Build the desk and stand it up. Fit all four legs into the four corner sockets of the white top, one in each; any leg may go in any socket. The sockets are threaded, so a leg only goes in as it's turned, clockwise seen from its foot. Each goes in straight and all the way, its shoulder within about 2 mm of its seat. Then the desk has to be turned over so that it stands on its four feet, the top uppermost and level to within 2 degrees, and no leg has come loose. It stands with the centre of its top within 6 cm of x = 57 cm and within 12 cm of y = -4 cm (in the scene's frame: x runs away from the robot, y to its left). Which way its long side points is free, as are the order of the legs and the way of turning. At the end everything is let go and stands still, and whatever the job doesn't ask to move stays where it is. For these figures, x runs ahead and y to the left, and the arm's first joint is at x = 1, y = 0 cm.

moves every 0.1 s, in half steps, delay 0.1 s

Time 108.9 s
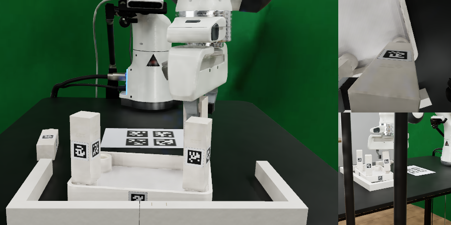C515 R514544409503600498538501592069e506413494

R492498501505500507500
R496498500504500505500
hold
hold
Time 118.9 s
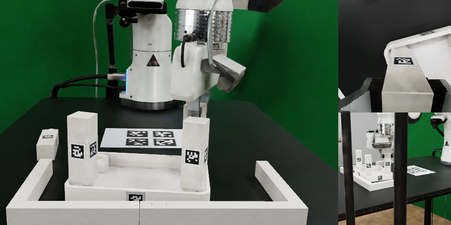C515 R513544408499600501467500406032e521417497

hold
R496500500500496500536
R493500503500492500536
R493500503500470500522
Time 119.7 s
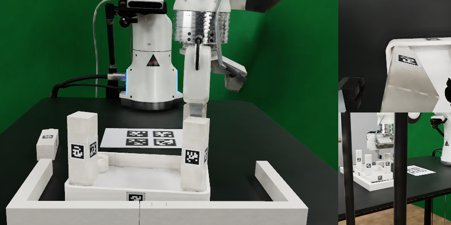C515 R513544408500600501504501400067e518416496

R496498501498378501500
R496498501499376503500
R496500501499376503500
R496502501499376503500
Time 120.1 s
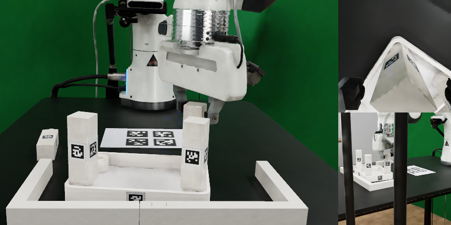C515 R513543408501600500564500423067e514414495

R497504503499376503500
R497504503499414503500
R497506503499452503500
R498506505500480504500
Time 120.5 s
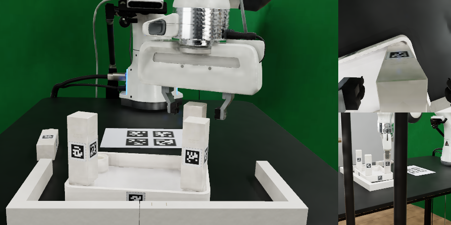C515 R513543408501600500593499463067e510414495

R498508505500490504500
R498508505500496504500
R498510505
R497508503
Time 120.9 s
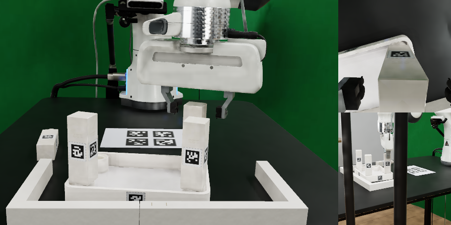C515 R513543408500600500594500467067e510413495

R499506503
R500504500
hold
hold
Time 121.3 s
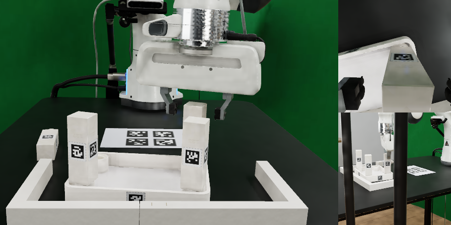C515 R512543409500600500595500468067e510413495

hold
hold
hold
hold
hold
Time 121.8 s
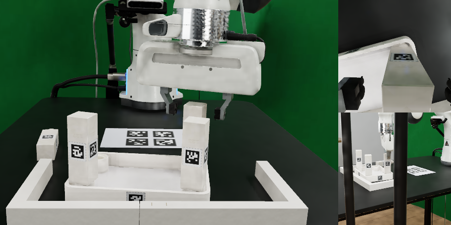C515 R512543409500600500594500467067e510413495

hold
hold
R499502498500502500464
R499502498500504500464
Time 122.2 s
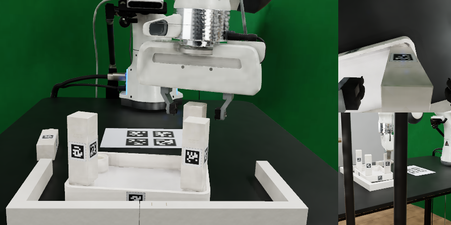C515 R513543409500600500594500467054e510413495

R499502498500508500478
R497502499500512500495
R497502499500534500500
R497502499500552500500
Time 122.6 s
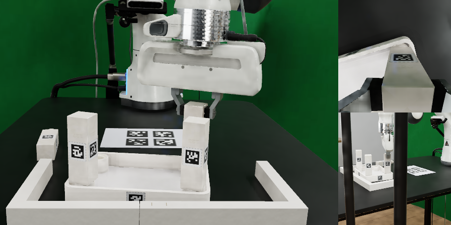C515 R512543409500600500592500460032e510413495

R499502498500582500500
R499502498500602500500
R500504500501618497500
R503504501500624496500
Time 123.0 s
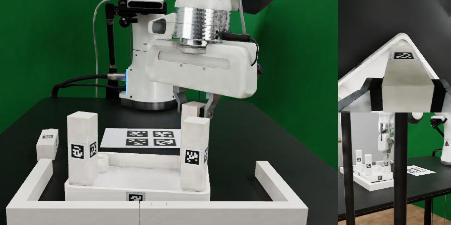C515 R512543409498600498563500423032e513414496

R503504501502626495500
R500504500502626495500
R500506500503626497500
R501506497503626497500
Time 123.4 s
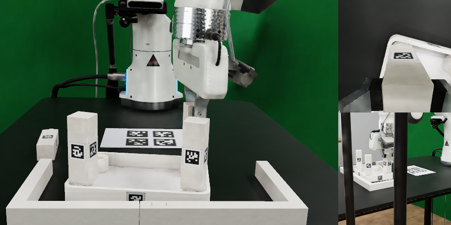C515 R512543409498600498502499400032e517415497

R503506497503588497500
R504506494503550497500
R502506495503524497500
R503504497502512495500
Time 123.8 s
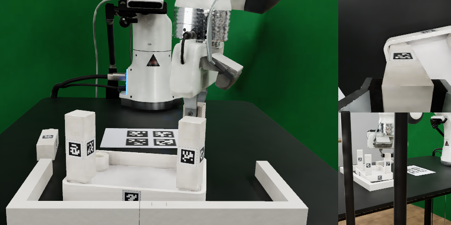C515 R512543409497600499468498405032e520415498

R503504497502508495500
R503504497502506495500
R503504497
R501504497
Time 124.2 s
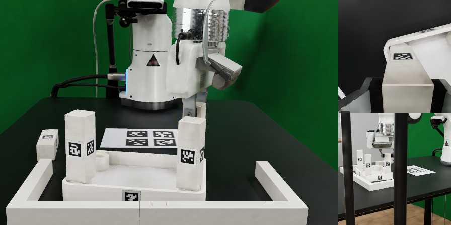C515 R512543409499600500463499407032e520416497

R501504497
hold
hold
hold
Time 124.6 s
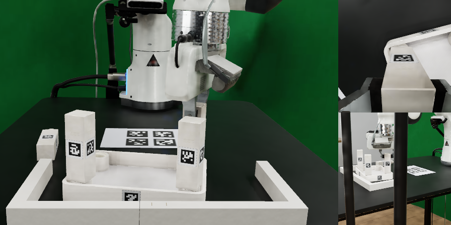C515 R512544409499600500464500407032e521417497

R500496500
R500494500
R500492500
R500470500499500498526
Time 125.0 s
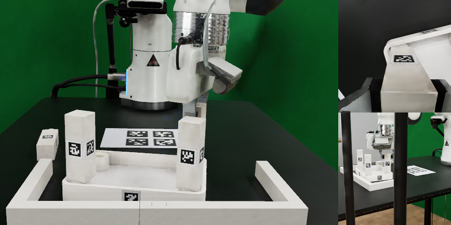C515 R512545409499600500464500407031e522417497

R500446500499500498526
R491428506507490495514
R482418515513478490500
R462436524521462483500
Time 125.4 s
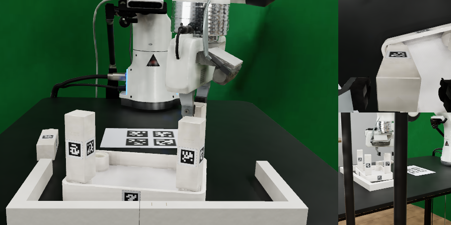C515 R511538407500600502468502405057e519415498

R443456529526450479500
R428478530529442480500
R421490529529438482500
R424498525529436486500
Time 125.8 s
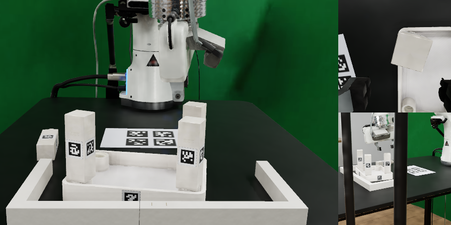C515 R503534412510598517496517402057e513412498

R428502524528434489500
R426508520525432492500
R424514519524432495500
R419520519522430496500
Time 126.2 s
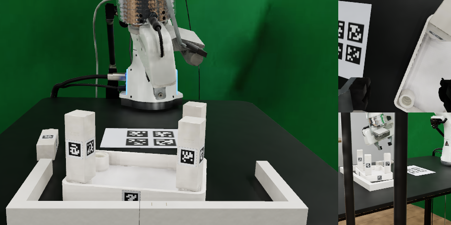C515 R493534415511594531531527409057e509414494

R416522520522430496500
R413524519520428496500
R411524520517428495500
R409524521517428493500
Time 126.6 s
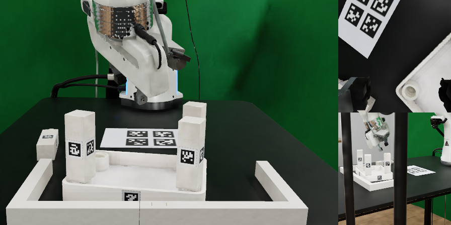C515 R482537419502591541563531428057e507417489

R410524522516430492500
R408528523513430489500
R407530521512430487500
R406536522511432483500
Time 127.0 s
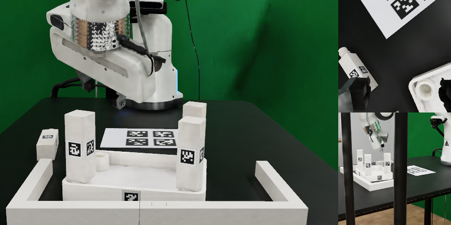C515 R470540422495589546586528457057e505419486

R404540525511432479500
R403544527512434476500
R402546530513436473500
R404550533516440470500
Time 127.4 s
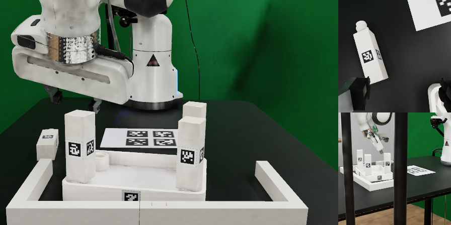C515 R456546425492587549598515490057e500422482

R405552533518442469500
R428554530514458480500
R450556526509472490500
R474542515504484500500
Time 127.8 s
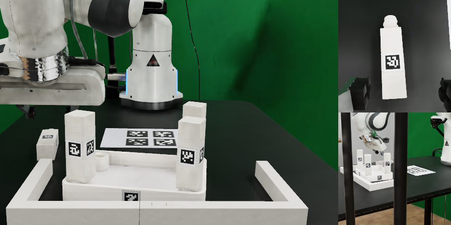C515 R445553431495585553599499512057e495425477

R490526506503490503500
R496510501502492506500
R493502498501494504500
R491500499500494504500
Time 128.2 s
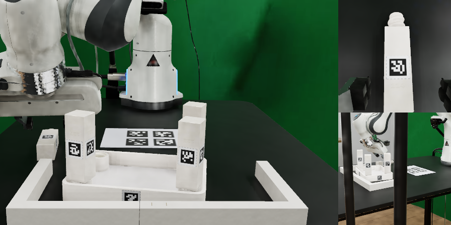C515 R445556432494584554599498514057e494427475

R489500500500494504500
R490500502
R494500502
R497500503
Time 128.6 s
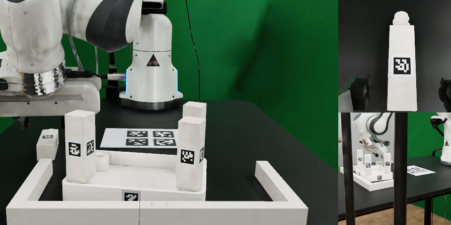C515 R444556431491584553598499518057e494427475

hold
R503496503
R505496502
R505496502
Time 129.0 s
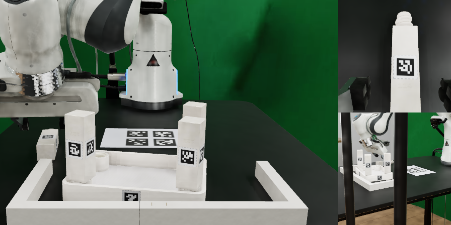C515 R443557431491584553598500517057e493427475

R503496503
R503496503
R501496504
R501498504
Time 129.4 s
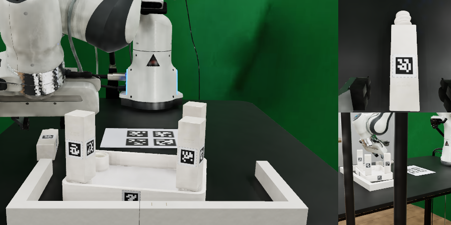C515 R444556431491584553599500517057e493427475

R502498506
R502500506
hold
hold
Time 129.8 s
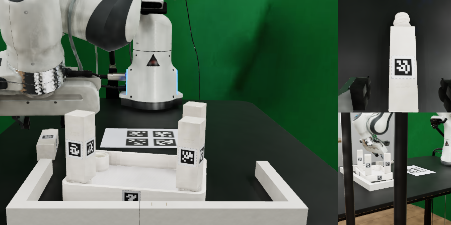C515 R444556432491584553599500517057e493427476

hold
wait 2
R497520514
R493540531
R493558542
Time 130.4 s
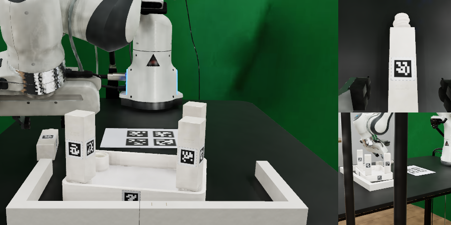C515 R444557433491584553599500517057e493427476

R492568544
R490564536
R489558528
R488542513
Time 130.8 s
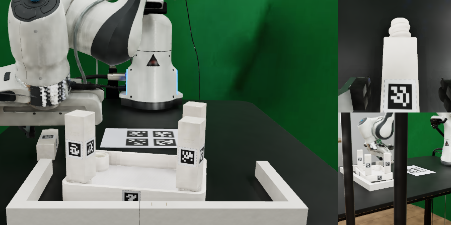C515 R443565440490584553598501518057e493428475

R491530504
R493520498
R494516496
R494516496
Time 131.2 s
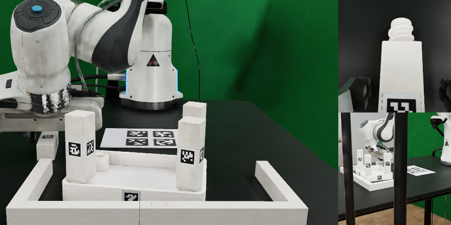C515 R443566441489584553598501518057e493430473

R494516496
R496514495
R497510493
R496506491
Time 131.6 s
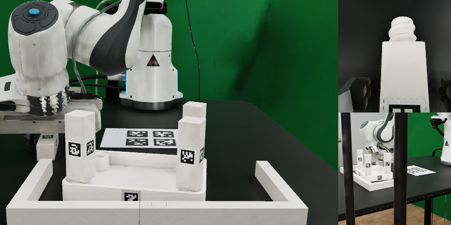C515 R442568441491584553599501517057e493431473

R499502492
R500498496
hold
R501496504
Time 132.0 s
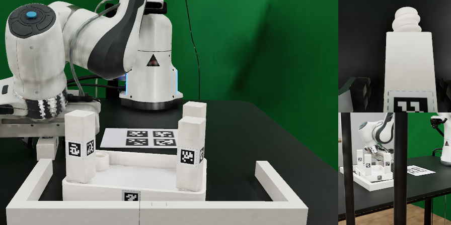C515 R442569440490584553599500517057e493432472

R501496504
R501496504
R501496504
R501496504
R501496502
R501496502
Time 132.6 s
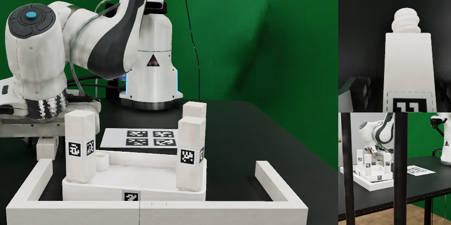C515 R442569440491584553599500517057e493432472

R501496502
R500496500500498500466
R500496500500498500466
R500496500500498500481
R500496500500500500493
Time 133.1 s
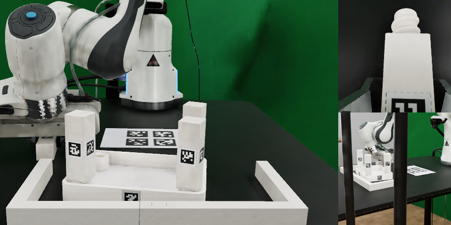C515 R442569440491584553598500517031e493431472

R500496500500500500493
R500496500500500500493
R502454499
R502412499498498501490
R510404492485496495490
R519408488476492492490
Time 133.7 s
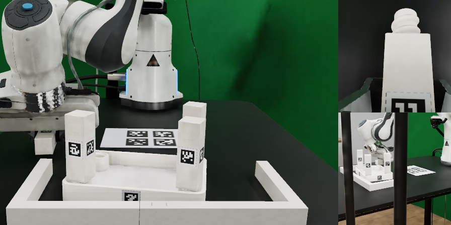C515 R442562438492585552599499516031e492427476

R532436489465488488490
R538460492457486484490
R541480490455484483504
R546488486453486480500
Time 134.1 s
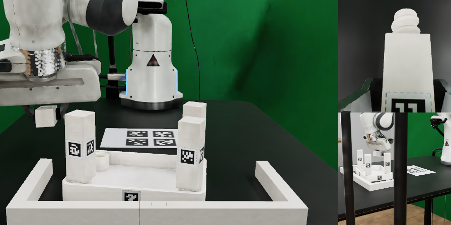C515 R445553434497594535597495523031e490418485

R545490482453486480490
R541486479451486478490
R537482479451486478490
R535480480451486480490
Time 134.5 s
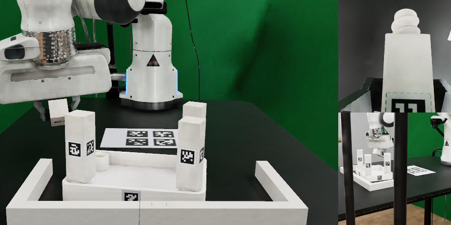C515 R452551429507599511594490532031e486413491

R535478480452486482490
R535478480454486481490
R536480482455484483504
R534480482455484483500
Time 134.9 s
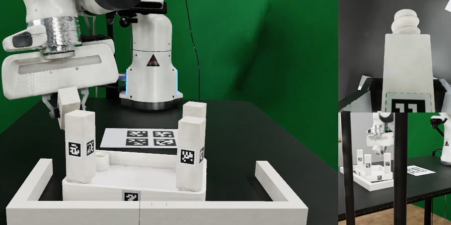C515 R458548424519597487590488543031e483410495

R531482481456486485490
R529482482457486484490
R530482478457488484490
R532482472456488481490
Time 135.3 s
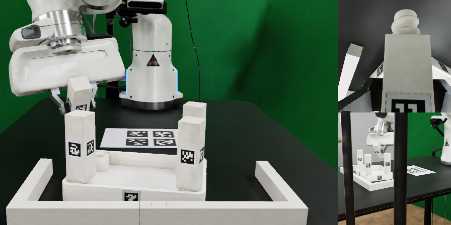C515 R463546421530589466585492552031e480409498

R533480468455488479490
R533482468455490479490
R533482468457492478490
R531486471459494477504
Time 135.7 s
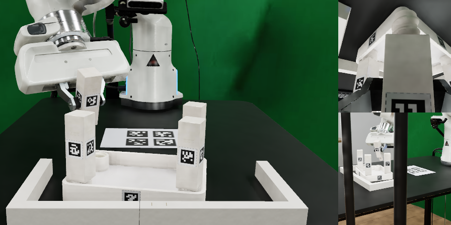C515 R468542416542574448580496560031e478409499

R522492480472496483500
R522502485474498484490
R522512489477498485490
R519520495484498487490
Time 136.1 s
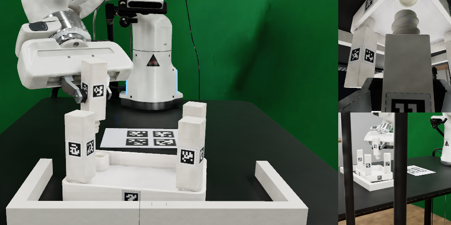C515 R471537412550559437578501562031e477409499

R512532504493500492490
R507540506
R505544507503502497504
R505546507503502497490
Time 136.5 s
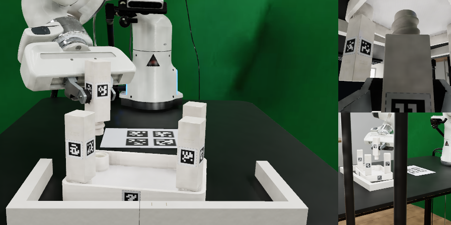C515 R473539411552555434577502563031e475410498

R504546505503502497493
R501542502503502497493
R499536503503502497493
R498530501503504497490
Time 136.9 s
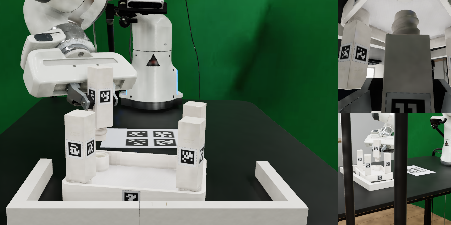C515 R474541412553554434577502564031e475411496

R497528499505504496490
R498526501506504498490
R498526501506504498490
R498524501506502498504e484512487
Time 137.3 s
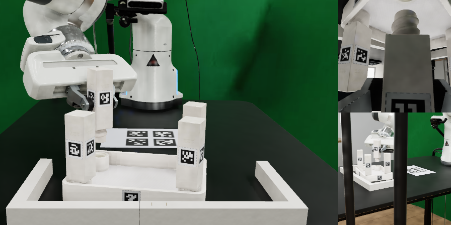C515 R473542412553554434577502563031e474412495

R498520501e485510489
R499512498502502499490
R499504498
hold
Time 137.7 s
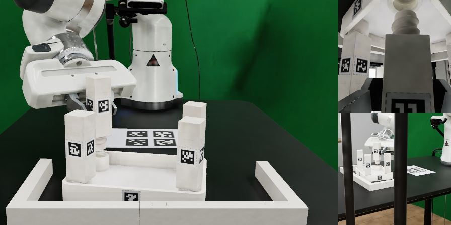C515 R473545412553554434578499562031e472414493

R504494500
R503494501
R501494504
R500494504
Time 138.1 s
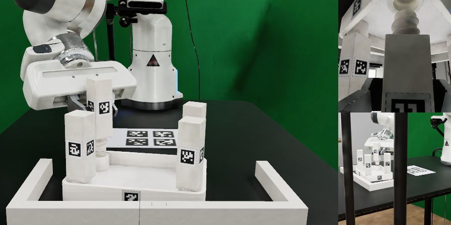C515 R473545411553554435578500563031e472414493

R500494504
R500494504
R501494504
R501494504
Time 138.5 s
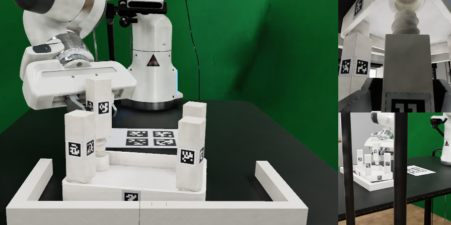C515 R473545411552554434578500562031e472414493

R501494504
R502496506
R502498506502500499504
R502500506
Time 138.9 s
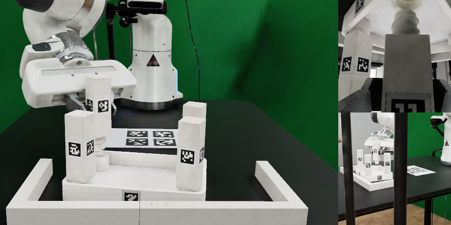C515 R473544411552554434578501562031e472413494

R502500506502500499490
hold
hold
hold
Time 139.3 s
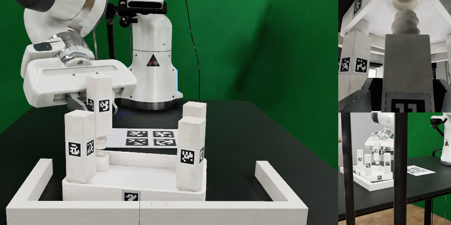C515 R473545412552554434578500562031e472413494

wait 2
R499506496
R497512497
R496516495
R496520495
R496520495
R496522495
R496524495500498500504
R496524495
R496524495500498500490
R496524495
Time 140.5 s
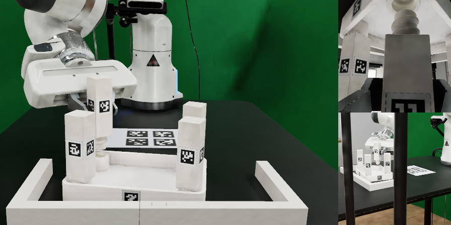C515 R473545412552555435578500562031e472413494

R496526495
R495526493
R494524491498498501504
R496522489
